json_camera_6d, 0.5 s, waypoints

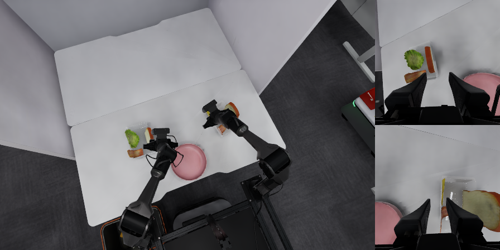R 135 -39 1031, -19 -5 98, 82 -56 13, 36. L -149 86 949, -31 -13 94, 95 -2 31, 51. Camera 1103, 0 -30 -95
{"right": {"position": [0.135, -0.039, 1.031], "rotation": [-0.539, -0.830, -0.146, 0.821, -0.556, 0.130], "gripper": 0.036}, "left": {"position": [-0.149, 0.086, 0.949], "rotation": [0.024, -0.991, -0.132, 0.950, -0.018, 0.312], "gripper": 0.051}}

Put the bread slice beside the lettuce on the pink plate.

{"right": {"position": [0.141, -0.046, 1.040], "rotation": [-0.512, -0.851, -0.117, 0.849, -0.522, 0.080], "gripper": 0.036}, "left": {"position": [-0.173, 0.075, 0.958], "rotation": [-0.095, -0.985, -0.143, 0.919, -0.142, 0.368], "gripper": 0.052}}
